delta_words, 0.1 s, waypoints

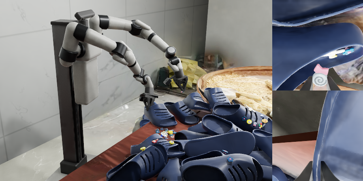R 75 783 1806, -6 80 -60, 91 30 29, 7. L 301 693 1912, 29 96 -3, -30 12 94, 13. Camera 844, 0 34 94, 100 0 0

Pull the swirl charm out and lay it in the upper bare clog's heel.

R left 3 up 27 near 6 tipright 1 close 7 L right 13 down 11 away 24 tipnear 4 ccw 2 tipright 1 close 13
